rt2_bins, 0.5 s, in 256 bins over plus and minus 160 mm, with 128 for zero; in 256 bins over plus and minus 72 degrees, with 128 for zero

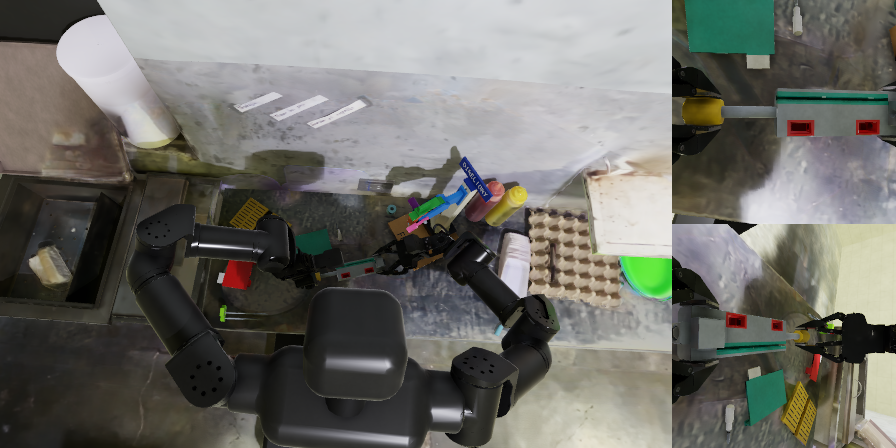R 354 -95 86, -26 83 -50, 96 30 0, 48. L 294 101 86, 7 -26 -96, -96 -29 1, 24. Camera 37 29 1284, 34 2 -94, 8 -100 1

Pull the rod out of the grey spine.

0 128 128 128 128 128 128 247 115 169 128 128 128 128 255
